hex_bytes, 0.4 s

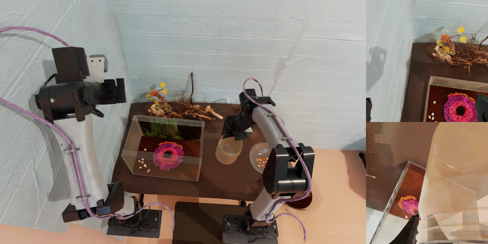R 176 744 417, -42 90 4, 30 18 -94, 7. L -235 457 416, -3 69 72, 100 -1 5, 90. Camera 914, 0 84 55, 100 0 0

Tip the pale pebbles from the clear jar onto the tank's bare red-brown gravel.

86B8308D57DE7DB827F4E800800800800800800000
